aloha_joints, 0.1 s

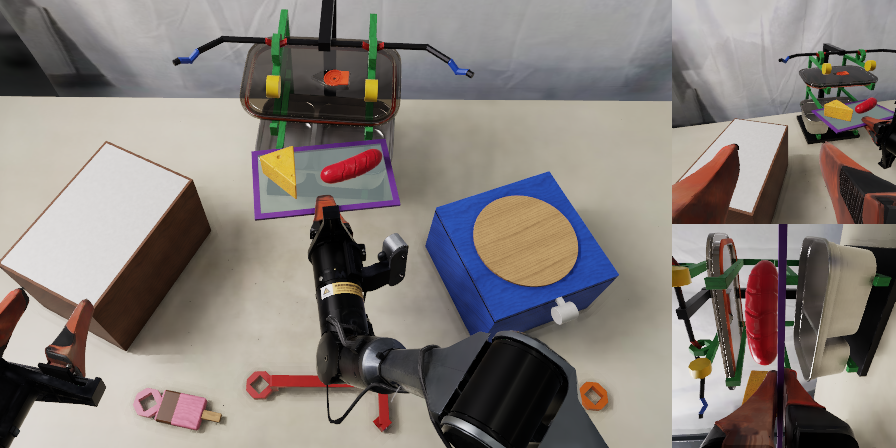R joints 54 118 -56 55 -64 65, 406 -9 165, 99 13 -9, -8 -1 -100, 4. L joints -12 18 -28 10 26 -10, 193 255 319, 97 -18 -18, -19 -98 -2, 59. Camera -20 -20 849, 50 0 -86, 1 -100 0
[-0.209, 0.312, -0.489, 0.169, 0.450, -0.171, 0.56, 0.951, 2.061, -0.973, 0.956, -1.109, 1.140, 0.04]

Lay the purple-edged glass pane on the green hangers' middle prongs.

[-0.209, 0.312, -0.489, 0.169, 0.450, -0.171, 0.58, 0.906, 2.124, -1.082, 0.969, -1.108, 1.117, 0.00]
